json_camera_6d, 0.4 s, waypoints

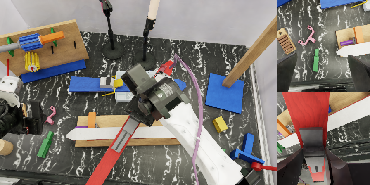R -2 72 683, -9 12 99, 84 54 1, 36. L -330 62 635, 12 -41 91, 98 17 -6, 91. Camera 893, 1 -41 -91
{"right": {"position": [-0.002, 0.072, 0.683], "rotation": [0.537, -0.830, 0.153, 0.838, 0.545, 0.014], "gripper": 0.036}, "left": {"position": [-0.330, 0.062, 0.635], "rotation": [0.131, -0.898, -0.420, 0.984, 0.171, -0.058], "gripper": 0.091}}

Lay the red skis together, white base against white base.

{"right": {"position": [-0.036, 0.071, 0.653], "rotation": [0.175, -0.982, 0.072, 0.956, 0.187, 0.226], "gripper": 0.000}, "left": {"position": [-0.330, 0.061, 0.634], "rotation": [0.130, -0.894, -0.428, 0.984, 0.170, -0.056], "gripper": 0.091}}
